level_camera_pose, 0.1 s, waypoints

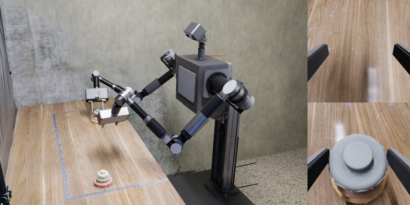R -379 774 1952, 12 71 -70, -99 0 -17, 60. L -243 699 1557, -28 71 65, 92 0 40, 71. Base. Head 0 46. Camera 849, 0 34 94, 100 0 0
R405693738512571430401500483060 L439675639472571565592500540071 B500500500 E500500

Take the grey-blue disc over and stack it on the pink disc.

R405694738512571430401501483019 L439675639472571565592500539070 B500500499
